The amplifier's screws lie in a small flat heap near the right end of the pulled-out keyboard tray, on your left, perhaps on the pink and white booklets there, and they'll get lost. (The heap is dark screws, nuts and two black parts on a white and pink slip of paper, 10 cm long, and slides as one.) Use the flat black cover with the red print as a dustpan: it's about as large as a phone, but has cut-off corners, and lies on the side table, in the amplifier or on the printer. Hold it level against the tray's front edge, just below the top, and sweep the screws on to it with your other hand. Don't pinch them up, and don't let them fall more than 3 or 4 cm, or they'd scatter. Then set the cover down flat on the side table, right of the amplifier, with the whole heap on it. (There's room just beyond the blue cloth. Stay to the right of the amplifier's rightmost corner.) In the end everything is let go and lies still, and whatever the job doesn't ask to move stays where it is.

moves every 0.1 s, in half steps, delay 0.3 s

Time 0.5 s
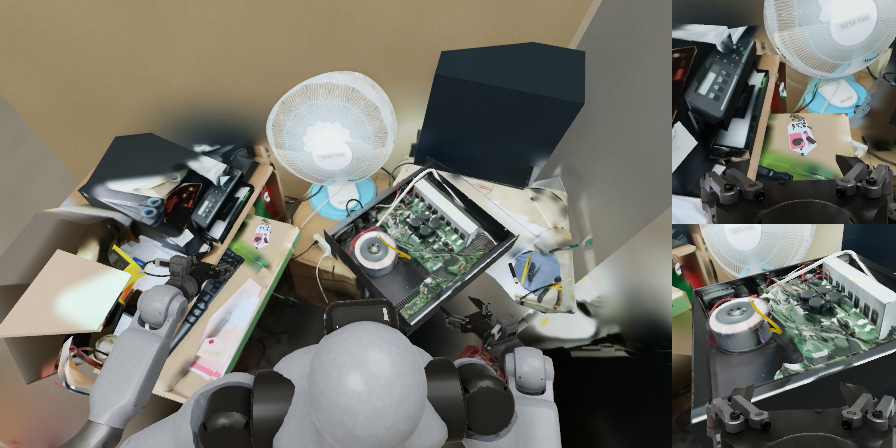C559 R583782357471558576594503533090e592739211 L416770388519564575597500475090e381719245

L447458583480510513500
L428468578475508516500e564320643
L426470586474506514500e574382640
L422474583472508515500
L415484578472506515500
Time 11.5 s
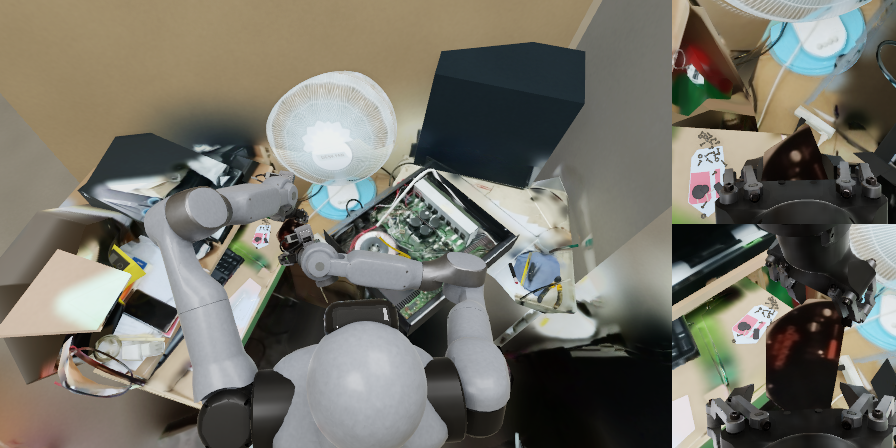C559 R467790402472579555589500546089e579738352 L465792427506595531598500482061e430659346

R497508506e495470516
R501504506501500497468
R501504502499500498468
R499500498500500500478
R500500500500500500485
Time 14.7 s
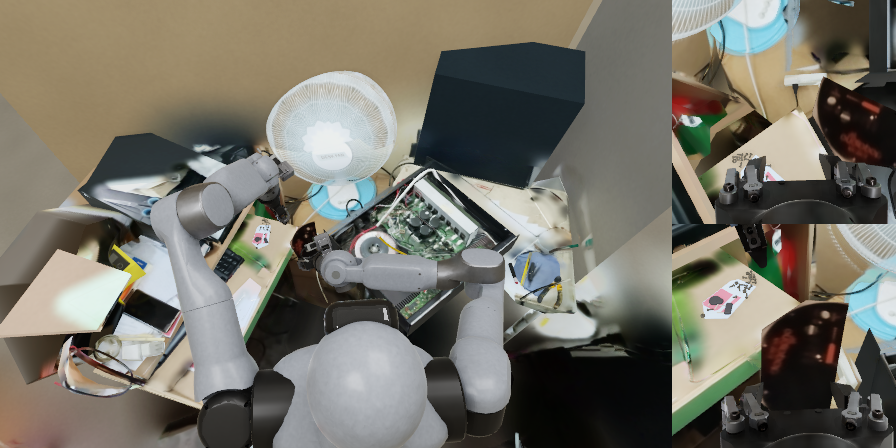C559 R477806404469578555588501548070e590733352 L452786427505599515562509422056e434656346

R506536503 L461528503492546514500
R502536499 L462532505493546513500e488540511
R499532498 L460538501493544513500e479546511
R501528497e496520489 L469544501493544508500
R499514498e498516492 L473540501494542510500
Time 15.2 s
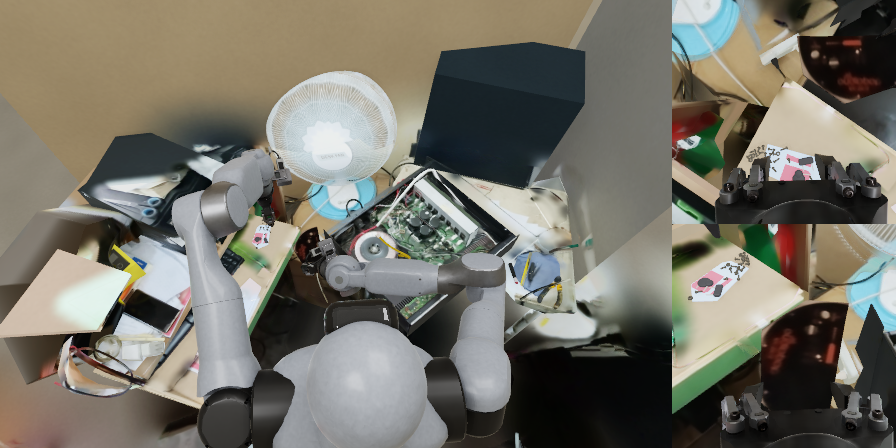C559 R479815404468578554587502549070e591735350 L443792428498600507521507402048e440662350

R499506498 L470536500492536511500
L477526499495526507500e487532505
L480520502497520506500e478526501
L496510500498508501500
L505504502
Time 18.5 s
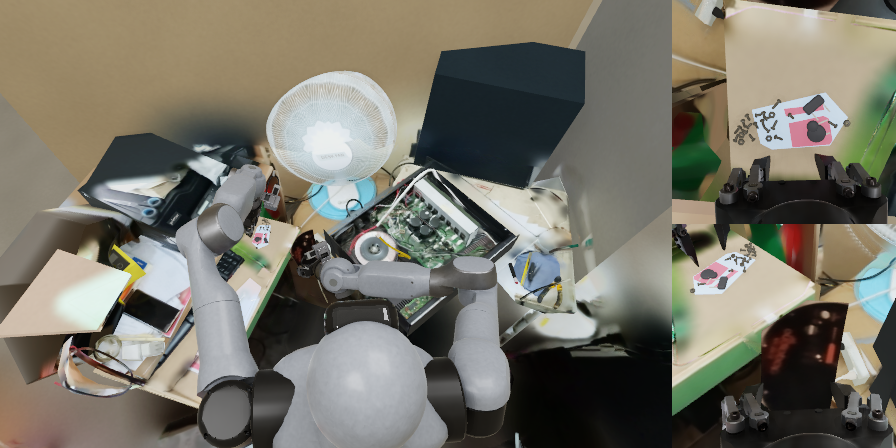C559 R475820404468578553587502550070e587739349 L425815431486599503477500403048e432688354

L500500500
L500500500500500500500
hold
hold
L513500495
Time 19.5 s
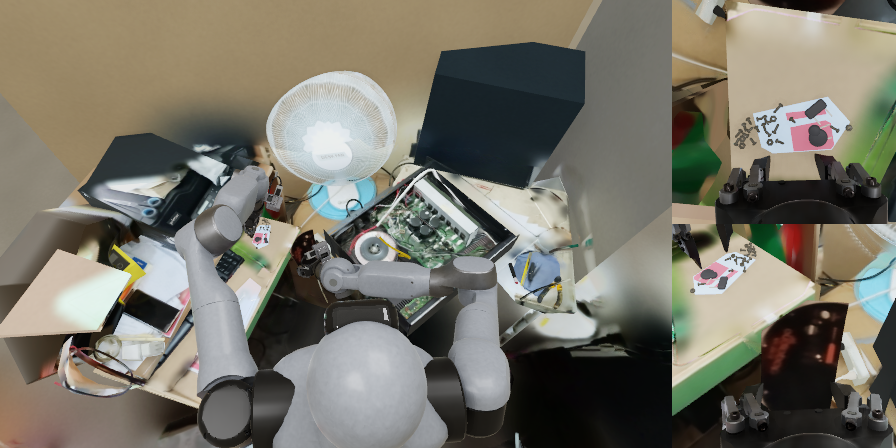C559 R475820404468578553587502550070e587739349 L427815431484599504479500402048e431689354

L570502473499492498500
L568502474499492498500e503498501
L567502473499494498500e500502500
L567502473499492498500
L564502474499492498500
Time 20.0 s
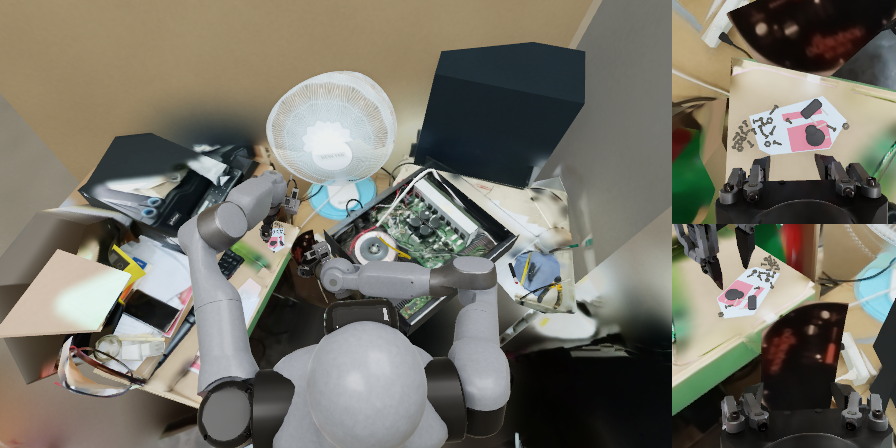C559 R475820404468578553587502550070e587739349 L441815426483599503487500401048e434685354

L563502477499494498500
L541504482
L535504485499498498500e500508500
L534504484499496498500e498510501
L534504484
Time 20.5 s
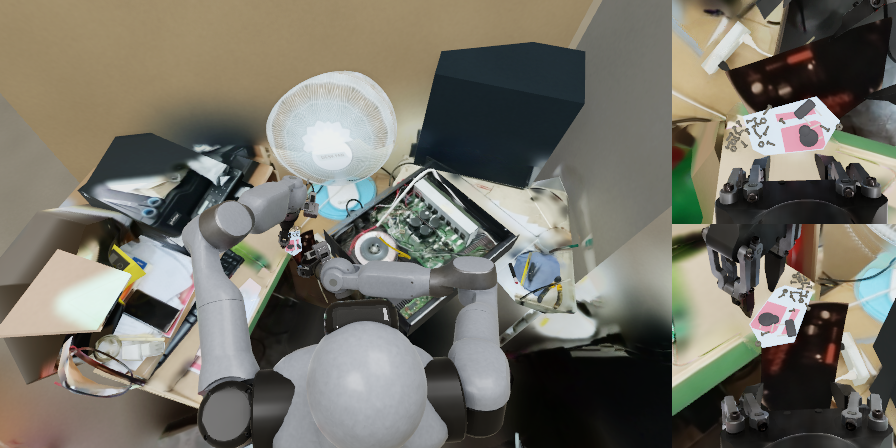C559 R475820404468578553587502550070e587739349 L454815421484599501495501400048e436685355

L526504486499498498500
L518502490
L518502490497498499500
L519502489
L520504491
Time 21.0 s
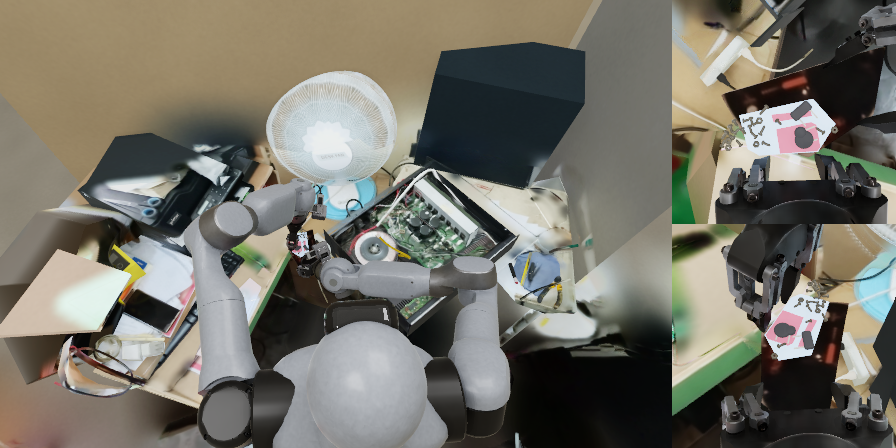C559 R475820404468578553587502550070e587739349 L460815418484599501498501400048e436686355

L519504492500498500500
L519502492
L515500494
L509500495
L504500500
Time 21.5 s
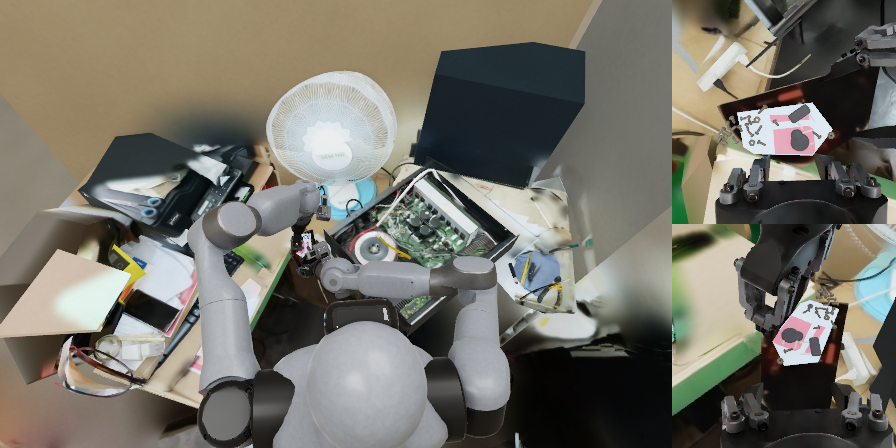C559 R475820404468578553587502550070e587739349 L464816417484599500500500400048e438686355

L504500498
L504500498
L504500498
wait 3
L501478502502496499500
L500458504501492497500
L502466520504480495500
L503488526506466494500
L508500527506458490492
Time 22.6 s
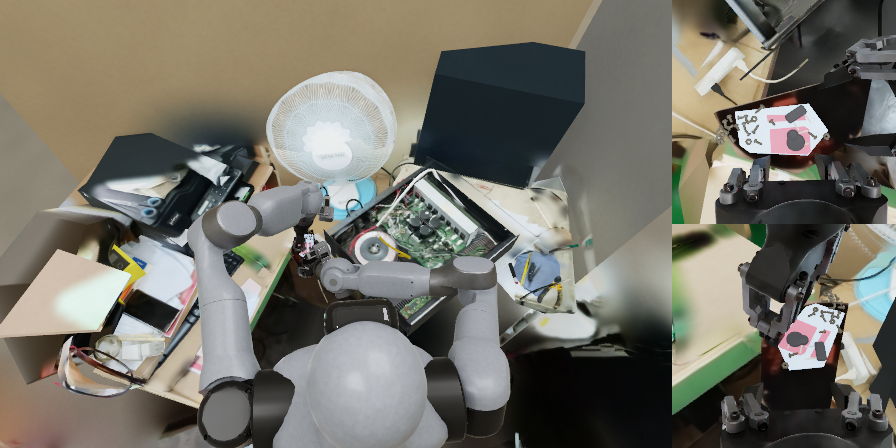C559 R475820404468578553587502550070e587739349 L466813415485599500501500400048e438685355

L511502533508452489492
L508500536509450488492
L497496540511452494500
L490496540509452495494
L492496539510454497500
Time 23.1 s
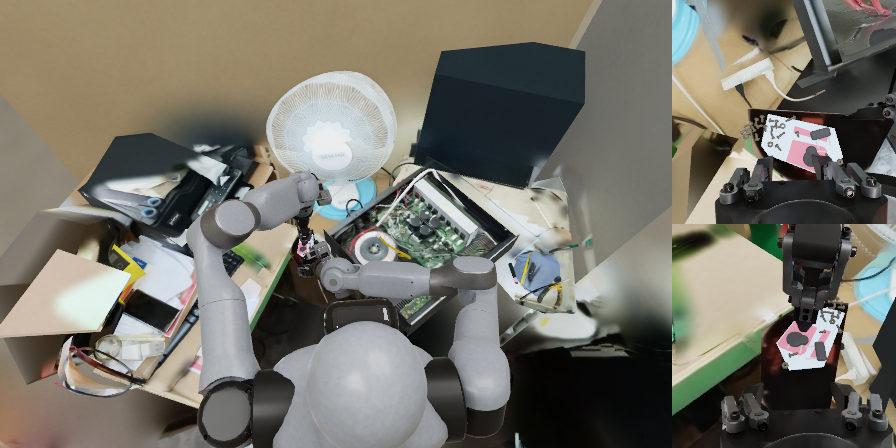C559 R475820404468578553587502550070e587739349 L471811421495600500536502407041e439685355

L494496540511452494494
L495498537509452495500
L497498536509452495494
L500498537508454493500
L500498530505460493495
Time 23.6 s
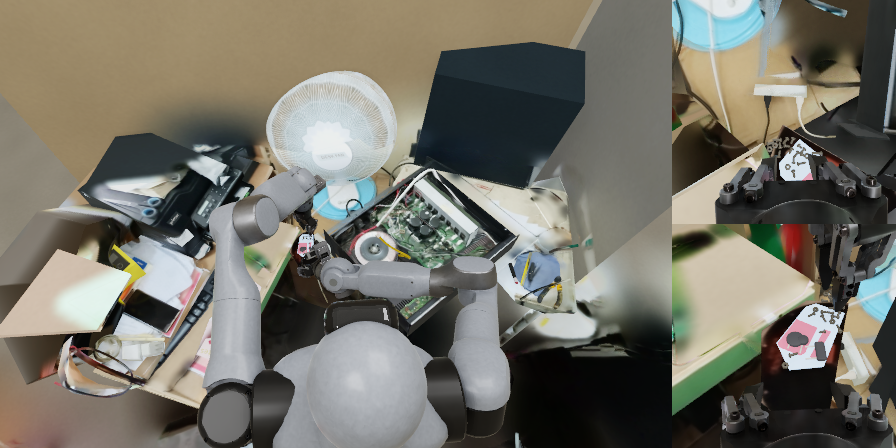C559 R475820404468578553587502550070e587739349 L474811429503600507574502433033e451679356

L500500525504466495500
L499516514502480499500
L499530507500492500500
L499522503
L498506501
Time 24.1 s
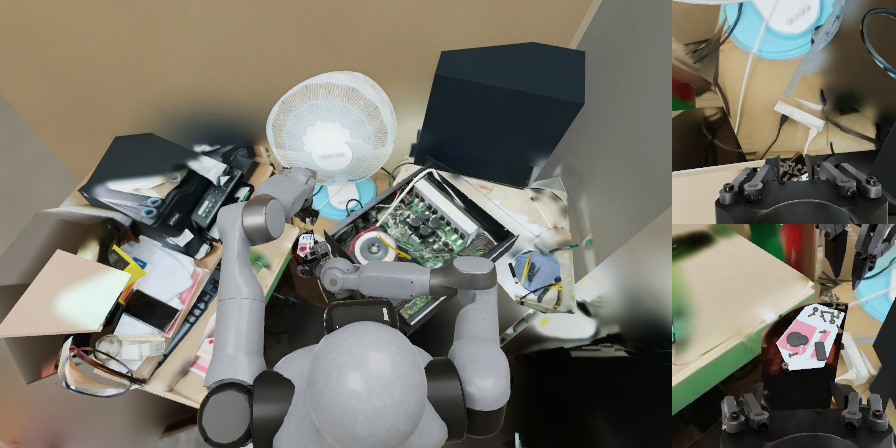C559 R475820404468578553587502550070e587739349 L475811436505599516593501464026e454680357

L498496505
L497496504
L497498504
L497498504
L496498502
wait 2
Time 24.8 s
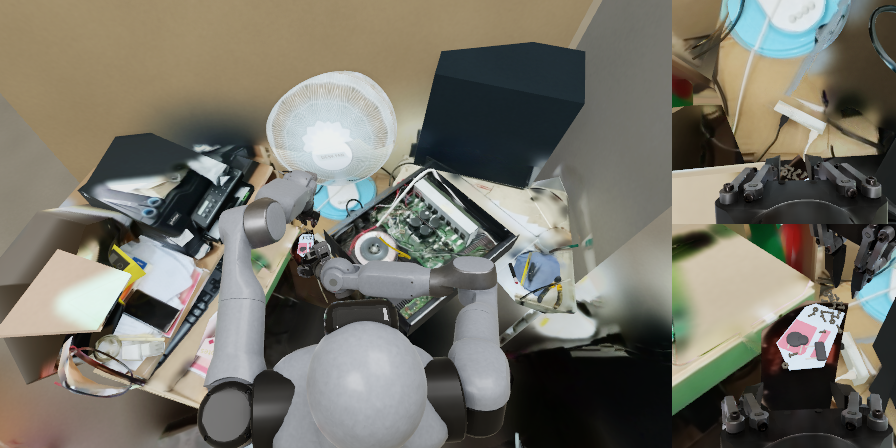C559 R475820404468578553587502550070e587739349 L475815437505599516594500467026e454683357

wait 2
L494504501
L490506503
L489508497
L493508488
L497506490e470504498
L501502490e464502497
L508500485
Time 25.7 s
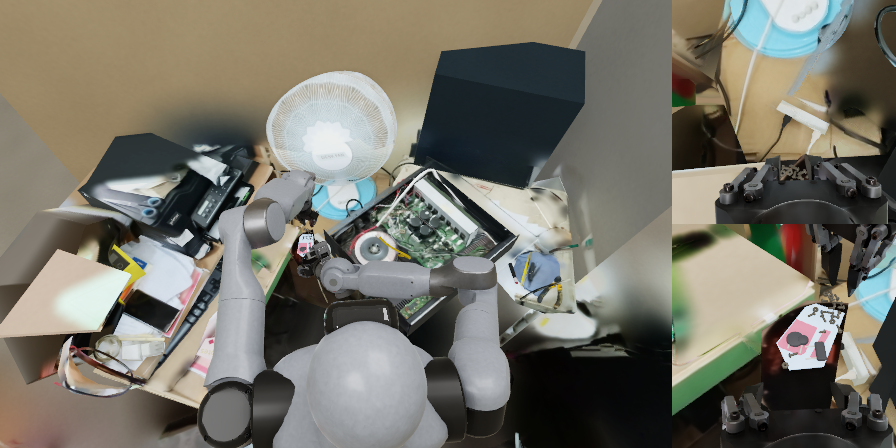C559 R475820404468578553587502550070e587739349 L474815436505599516594500467026e454683357

L509504484
L507502487
L503500489e476498497
L505500488e473500496
L508502486
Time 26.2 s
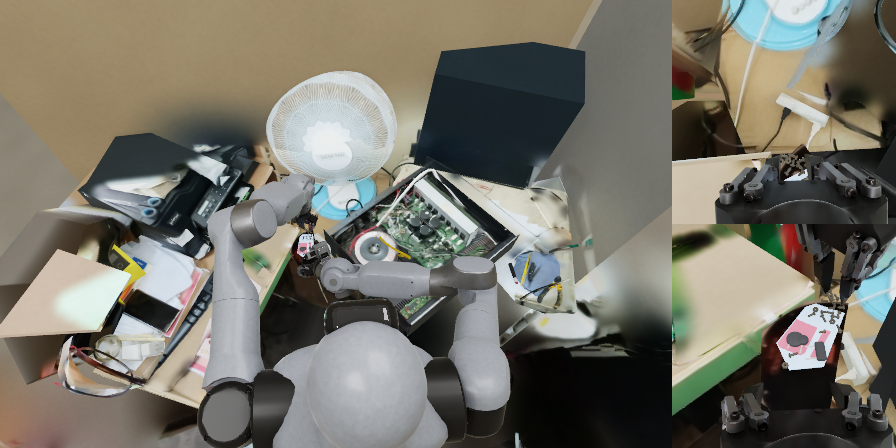C559 R475820404468578553587502550070e587739349 L473816434505599515594501467026e449683357

L508504482
L504502486
L502498495
L504500498
hold
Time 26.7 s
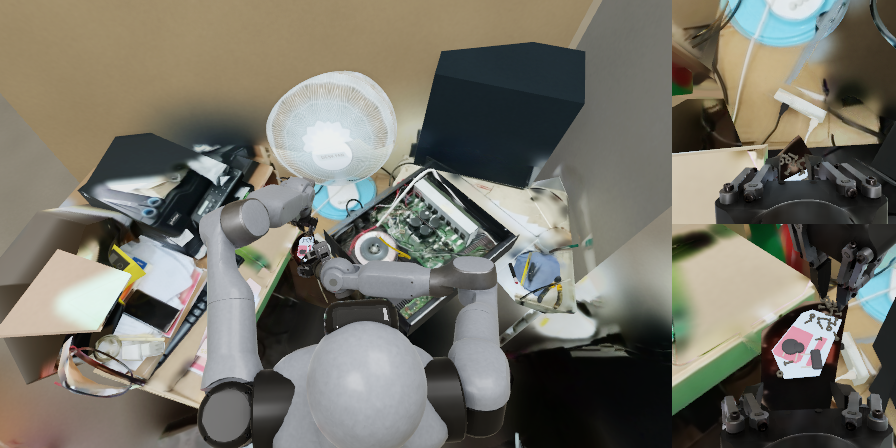C559 R475820404468578553587502550070e587739349 L474816431505599516594501467026e445682356

hold
hold
hold
hold
hold
L503500496
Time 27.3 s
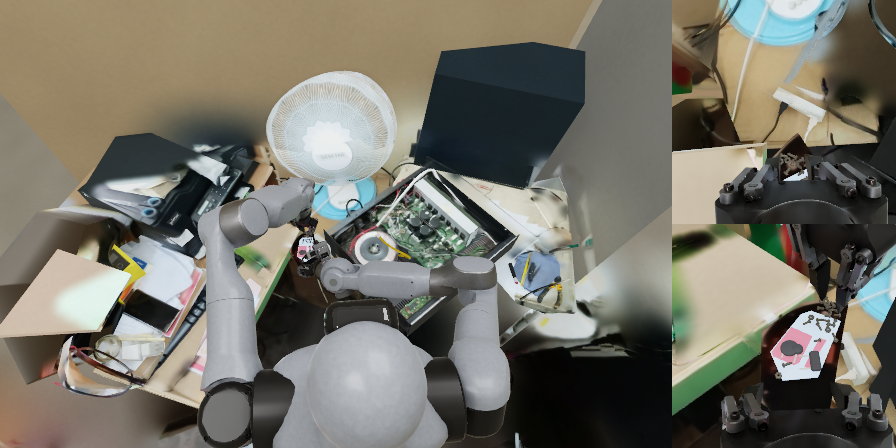C559 R475820404468578553587502550070e587739349 L474816430505599516594500467026e445682356

L502500492
L501500490
L500500491
L500500496e486502499
Le487504498
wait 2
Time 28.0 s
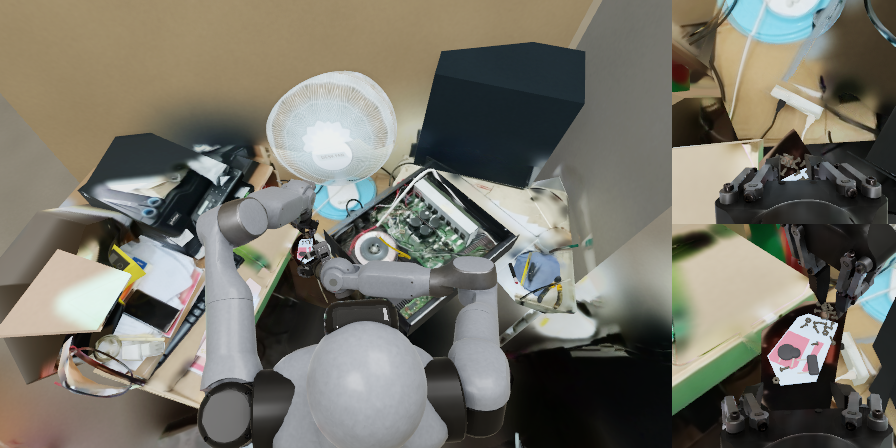C559 R475820404468578553587502550070e587739349 L474816429505599516594501467026e444681356

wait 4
L496474505
L492448511
L457438510
L426448497
R508482498 L400458488
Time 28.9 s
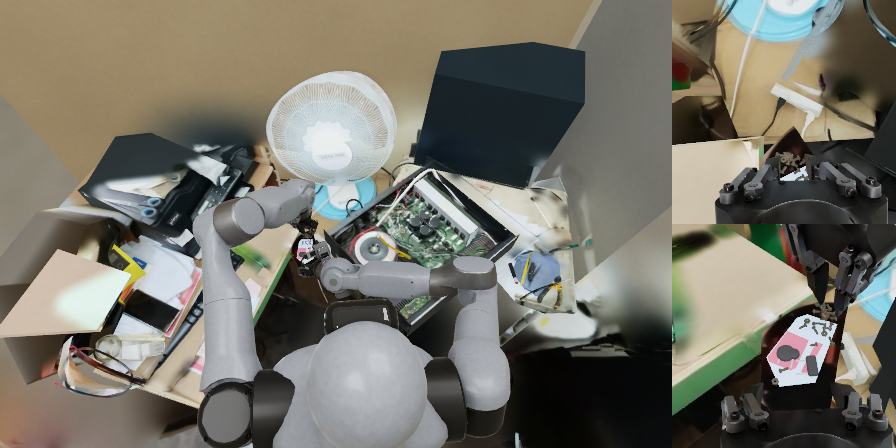C559 R475820404468578553587502550070e587738349 L474813429505599515594501467026e441680355

R516462496 L403462485
R512434498 L406462487
R505416497 L406462487
R499404498 L425468491e485460481
R502404499 L442474493e502464487
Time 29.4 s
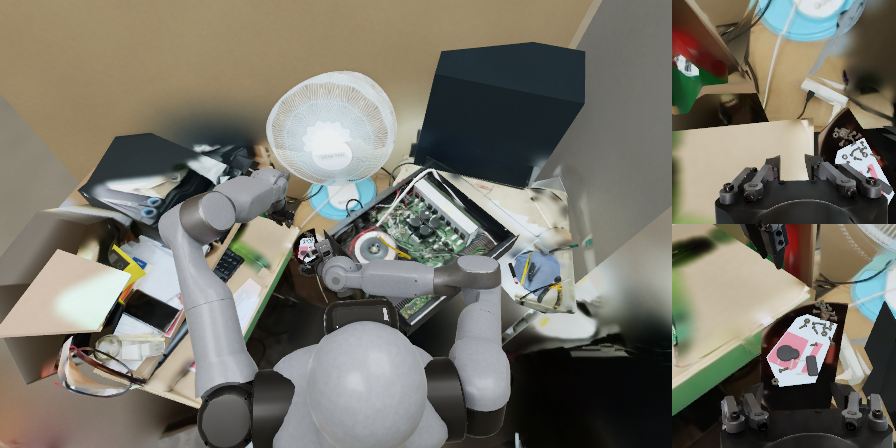C559 R477815404468578553587502549070e589736350 L454801428505599516594500467026e430669350

R513404502 L469486497
R525402504503502501490 L488496500
R557420512503506501490 Le523488505
R577438512501506502490 Le529486507
R605468520500510500490
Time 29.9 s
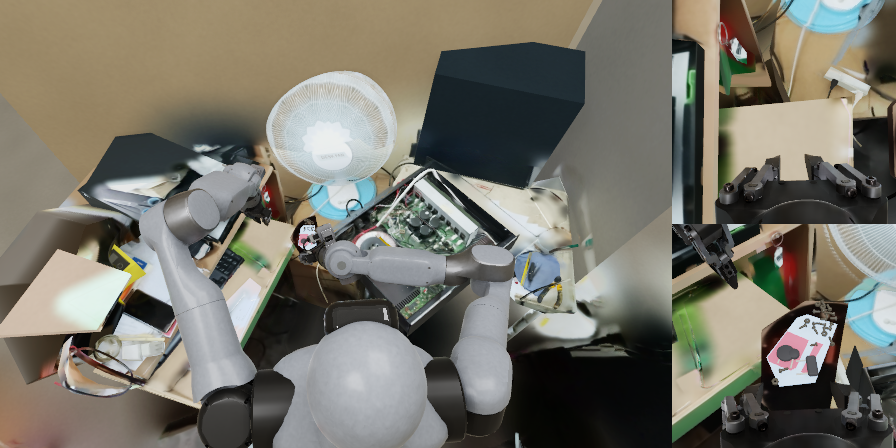C559 R480792404469578553587502549070e595728351 L439795426505599516594500467026e426662346

R608484523502512499490
R613496520499512498490
R613498518500510500490 Le525490504
R616500521500512500490 Le528490505
R615502519499512498490e567464443
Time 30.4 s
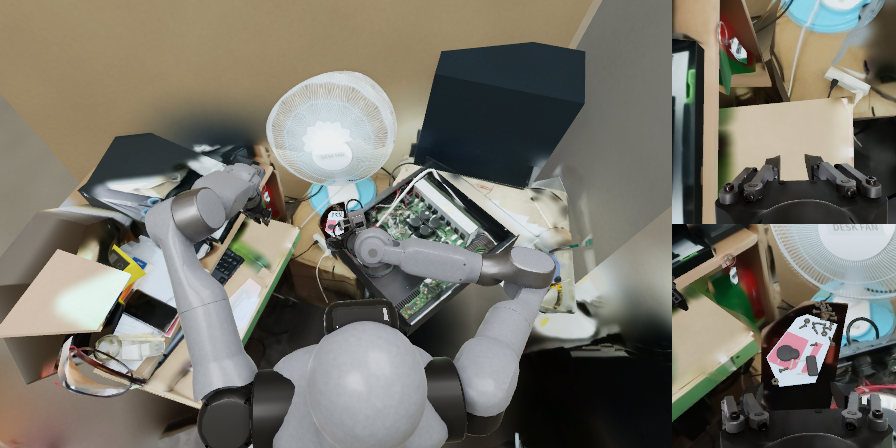C559 R503781409473578557591502541070e612720345 L439795426505599516594500467026e429661347

R613500520499512498490e560464442
R617500523500512500490
R617500523500512500490
R621502521499514498490
R618502520499512498490 Le517494502
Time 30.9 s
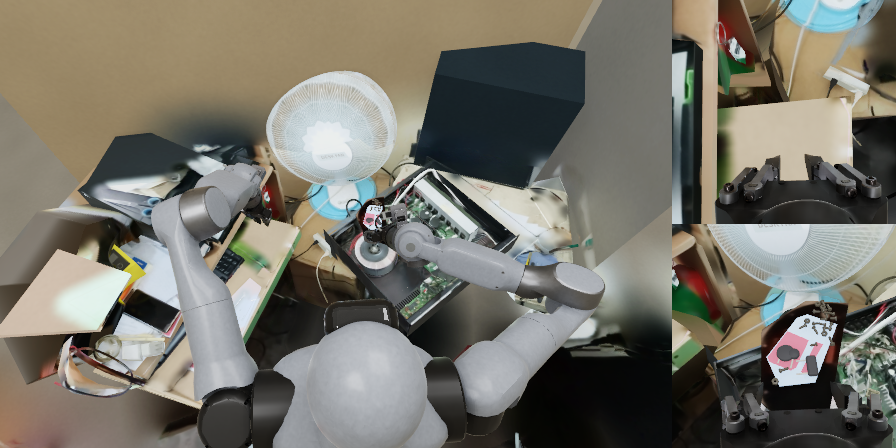C559 R532780414479578559595502532070e629713330 L439795426505599516594500467026e432660348

R619504522499512498490 Le517494502
R622504523499514498490
R622504520500514500490
R622504520500512500490
R624504519499512498490
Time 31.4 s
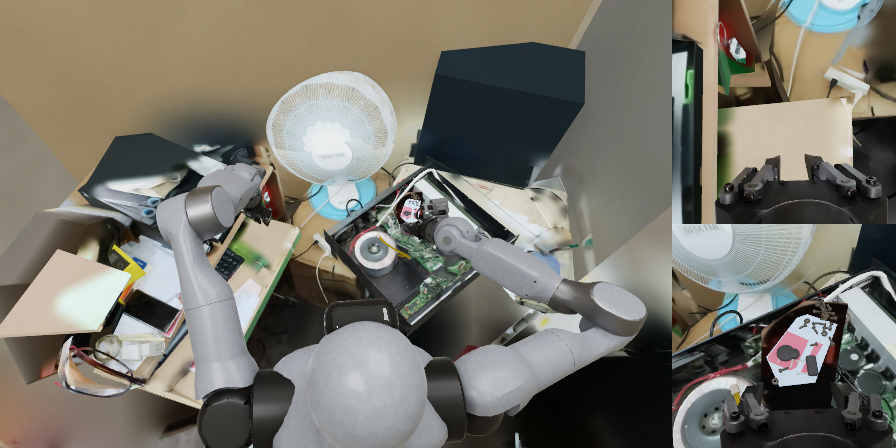C559 R561780420485578561598502522070e640706315 L439795426505599516594500467026e434660348

R622504520499514498490
R624504519499514498490
R624504519499514498490
R626504518500514500490
R624504519498512501490
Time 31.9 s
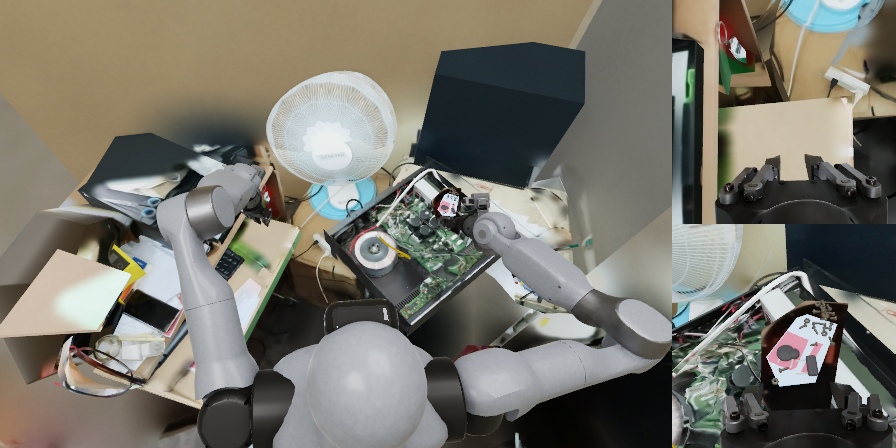C559 R591780425491578562599502512070e645701304 L439795426505599516594500467026e434660348

R628506517497514499490
R628504517499514498490
R626502518500514500490
R628502517500514500490
R628504517499514498490
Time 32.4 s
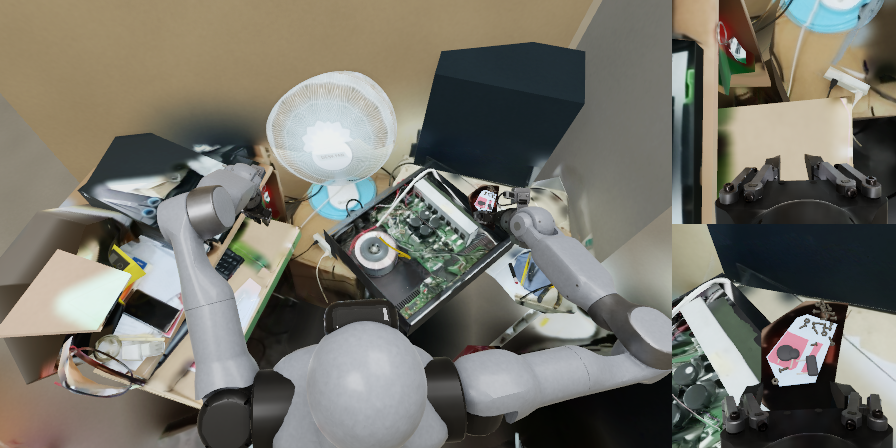C559 R620781430497578562600502502070e646699300 L439795426505599516594500467026e434659348

R625504516499514498490
R623504517500512500490
R625506516500512500490e492520523
R627508515499514498490e489524531
R609530511499514498490
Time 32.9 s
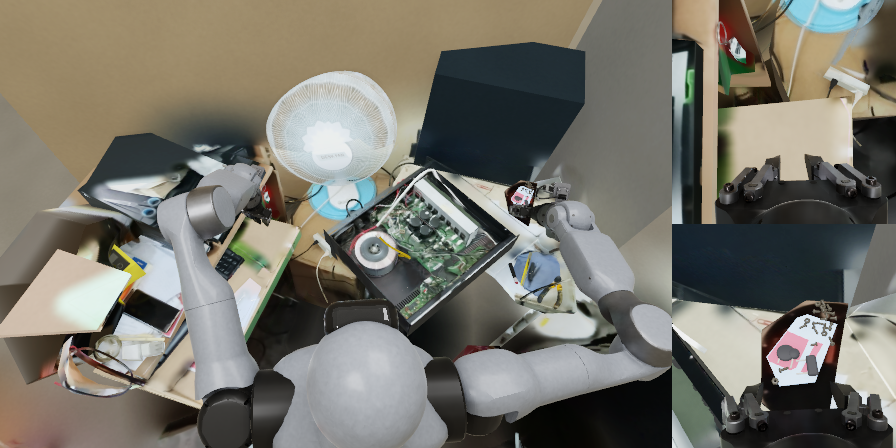C559 R650781435504578563600502492070e646700302 L439795426505599516594500467026e434659348

R596550509499512498490
R563572502497508499490
R542584498496506497490 Le510496501
R520588496 Le510496501
R513586495496502497490
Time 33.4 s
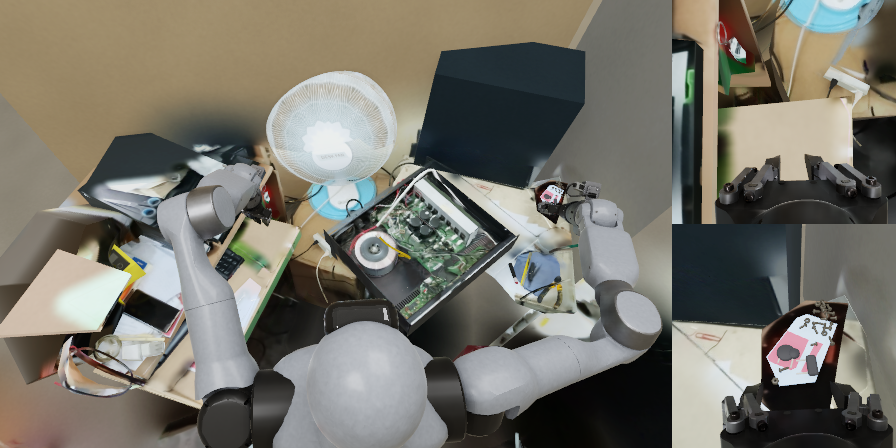C559 R675788440510578562599501483070e642705311 L439795426505599516594500467026e434659348

R512572493495502496490
R511562494
R509534495
R510514493
R509500495
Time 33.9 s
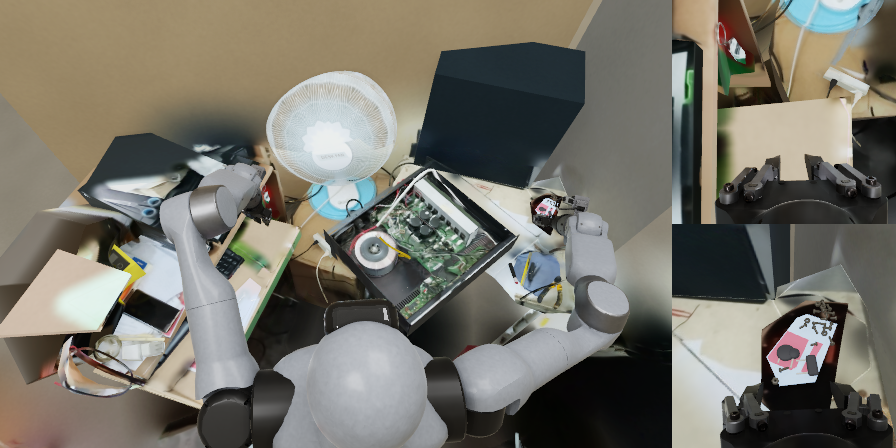C559 R678807441512579561598499482070e636713319 L439795426505599516594500467026e435659348

R505500497
R504500495
R503500496
R504502498
hold
hold
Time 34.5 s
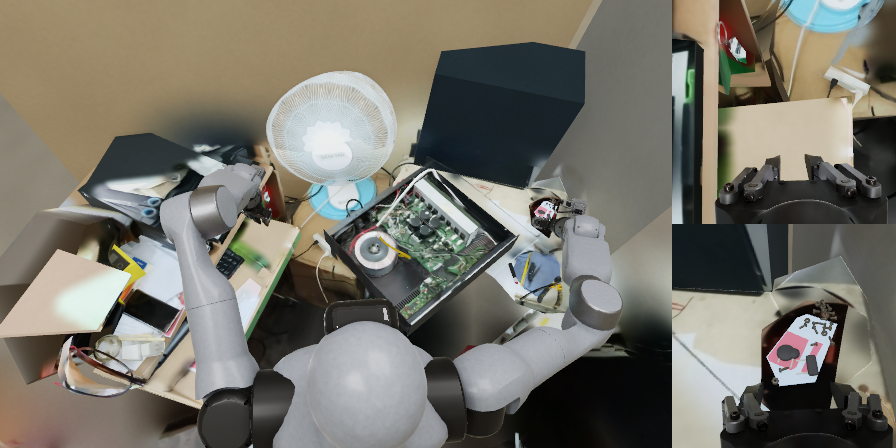C559 R679810440513579560598498482070e635715321 L439795426505599516594500467026e435659348

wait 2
R500504500
R500510500
R499514498
R499508498
R502508499
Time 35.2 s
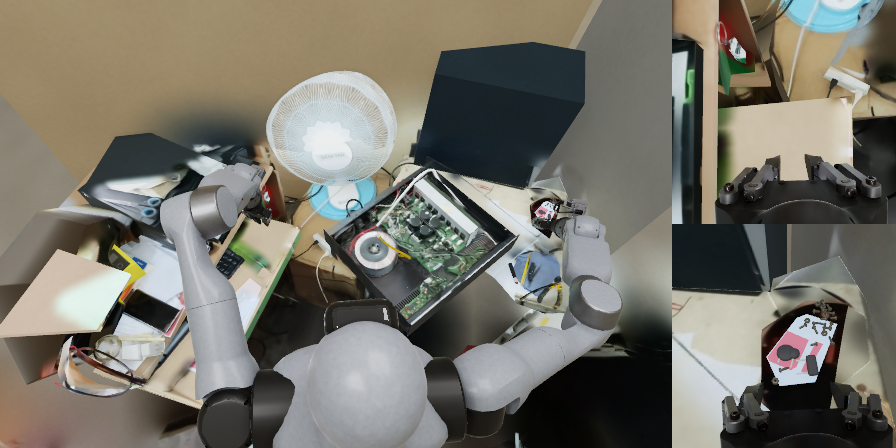C559 R680811440513579560598498482070e635716321 L439795426505599516594500467026e436659348

R501510502
R500512500
R502510499
R502512499
R502510499
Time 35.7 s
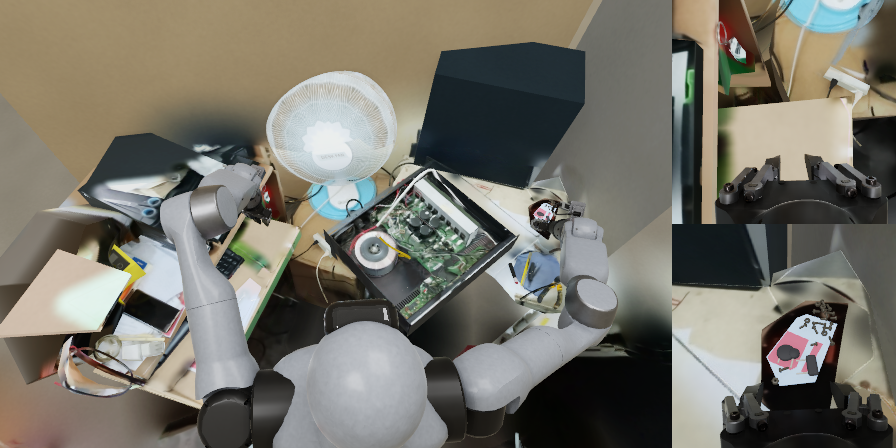C559 R679813440513579560598498482070e634717322 L439795426505599516594500467026e436659348

R500510500
R501512497
R500500500
R500500500500500500490
hold
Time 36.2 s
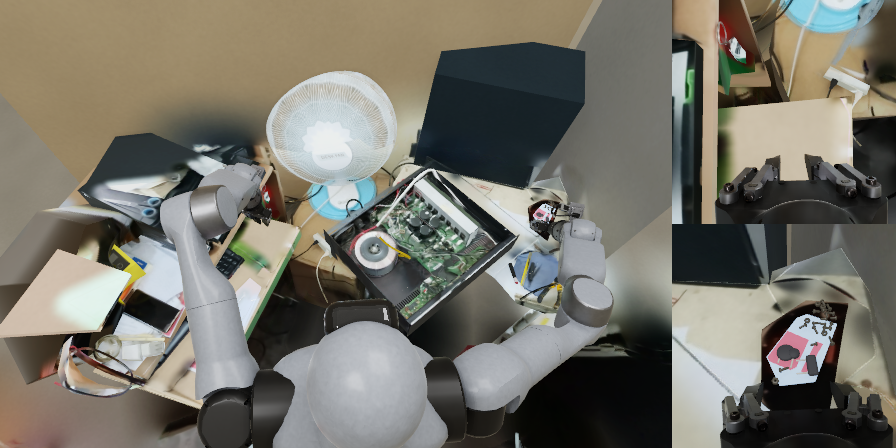C559 R680815441513578561598498481070e633718323 L439795426505599516594500467026e436659348

hold
R499502498500500500521
R499502498500500500521
R500502500500500500516
R503498501500500500505
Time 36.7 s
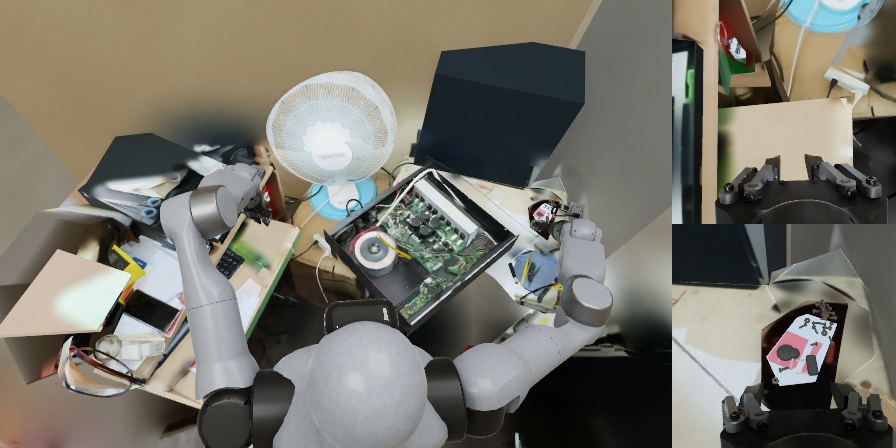C559 R680815441513578561598498481071e633718323 L439795426505599516594500467026e436659348

hold
hold
hold
hold
hold
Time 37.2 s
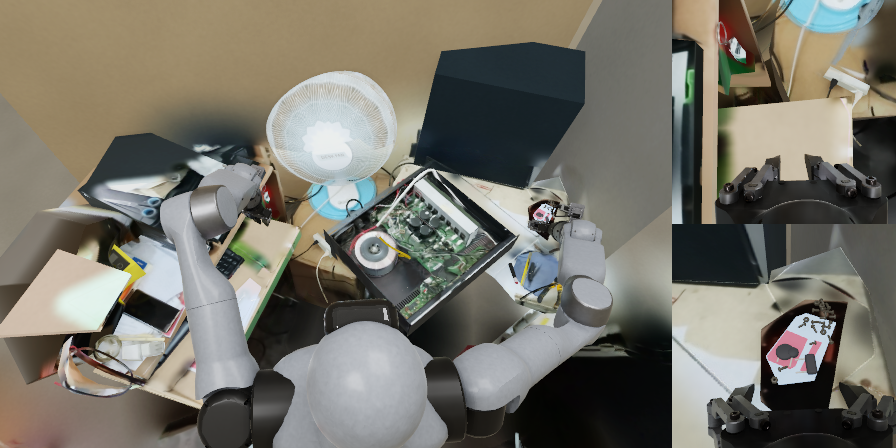C559 R680815441513578561598498481088e633718322 L439795426505599516594500467026e436659348

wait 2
R497478490
R495456482
R493438479
R487434480
R484440484
R488446486
R489470492
R493488499
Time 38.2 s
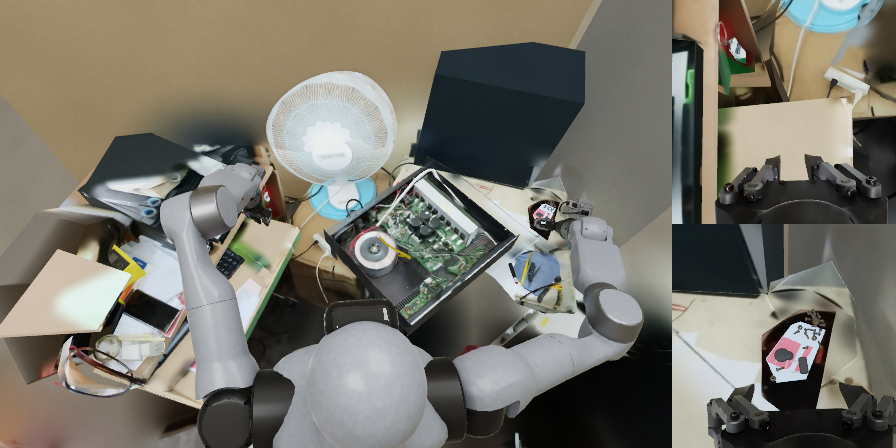C559 R680803435514579560598497481088e640710313 L439795426505599516594500467026e436659348

R496500500
hold
hold
hold
hold
